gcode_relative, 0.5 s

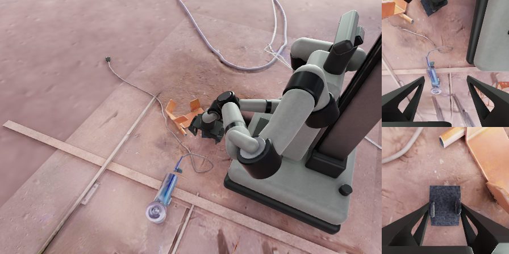R 377 -39 29, 33 18 -93, 44 -90 -1, 61. L 316 176 285, 3 0 -100, -100 1 -3, 89. Camera 100 756 1145, 27 -55 -79, -90 -44 0

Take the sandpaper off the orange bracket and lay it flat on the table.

T1 G91 G1 X-0.2 Y-0.3 Z-7.3 A0.0 B0.0 C0.0 S53.9
